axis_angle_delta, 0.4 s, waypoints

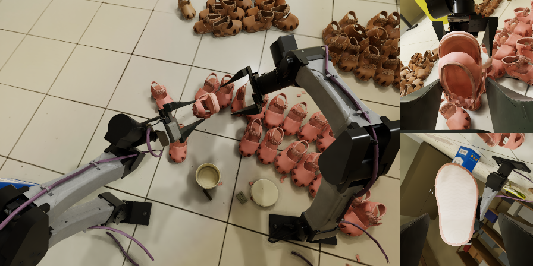R 359 -41 207, -14 84 -52, -74 -44 -51, 86. L 297 51 237, 39 -91 12, -76 -39 -52, 53. Camera 58 3 722, 34 7 -94, 9 -100 -4

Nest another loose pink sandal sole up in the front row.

right position: -2.5 3.9 3.1; rotation: 0.86 0.50 0.04 8.3; gripper: 8.7
left position: 0.0 0.0 -0.1; rotation: 0.44 0.77 0.46 0.3; gripper: 1.4
